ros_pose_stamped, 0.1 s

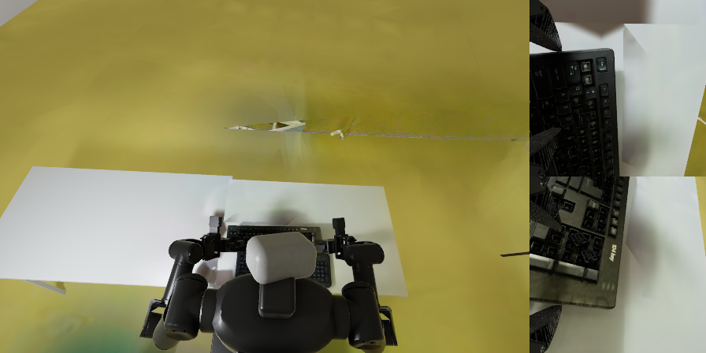R 397 -211 70, 41 43 -80, 29 -90 -33, 92. L 387 169 70, 48 -38 -79, -17 -93 34, 92. Camera -111 40 1378, 56 0 -83, 4 -100 3
right_pose: {position: {x: 0.3970, y: -0.2113, z: 0.0695}, orientation: {x: -0.944, y: -0.105, z: -0.240, w: 0.203}}
right_gripper: {position: 0.0924}
left_pose: {position: {x: 0.3868, y: 0.1687, z: 0.0705}, orientation: {x: 0.946, y: -0.036, z: 0.259, w: 0.190}}
left_gripper: {position: 0.0924}

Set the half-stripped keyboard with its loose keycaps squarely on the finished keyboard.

right_pose: {position: {x: 0.3622, y: -0.2117, z: 0.0731}, orientation: {x: -0.941, y: -0.101, z: -0.240, w: 0.216}}
left_pose: {position: {x: 0.3567, y: 0.1466, z: 0.0729}, orientation: {x: 0.944, y: -0.045, z: 0.256, w: 0.205}}
